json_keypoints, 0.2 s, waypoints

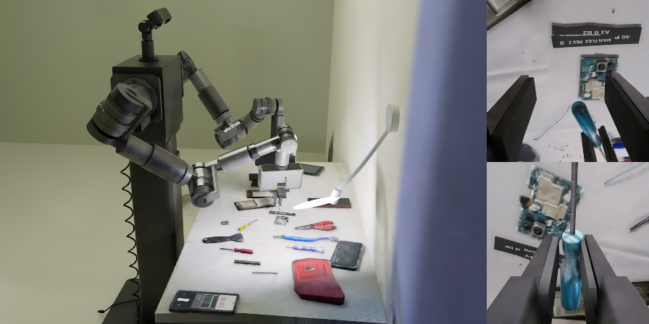R 465 -59 85, -7 23 -97, -96 -26 1, 11. L 450 31 119, -2 -14 -99, 99 -13 0, 37. Camera 511 -1777 869, -9 93 -34, 100 10 0
{"right": {"points": [473.9, -86.8, 201.4, 480.2, -55.1, 84.8, 450.5, -63.2, 85.1]}, "left": {"points": [452.8, 47.7, 238.1, 479.0, 26.9, 119.3, 422.0, 34.3, 119.3]}}

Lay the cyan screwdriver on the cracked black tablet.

{"right": {"points": [455.9, -69.5, 201.1, 464.8, -39.5, 84.8, 444.8, -39.8, 84.9]}, "left": {"points": [452.8, 48.0, 237.9, 478.8, 27.1, 119.2, 422.7, 34.5, 119.1]}}
